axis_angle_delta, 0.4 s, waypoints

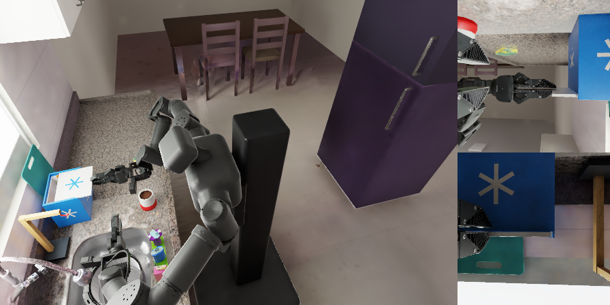R 499 -311 170, 100 4 0, 0 0 100, 6. L 393 -88 130, 2 -100 0, 0 0 100, 32. Camera 96 690 1164, -19 -70 -69, -96 26 0

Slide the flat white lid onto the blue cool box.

right position: 1.4 0.1 0.1; rotation: 0.09 -1.00 0.03 0.1; gripper: 0.0
left position: 0.0 0.0 0.0; rotation: -0.41 0.82 0.40 0.1; gripper: 3.2
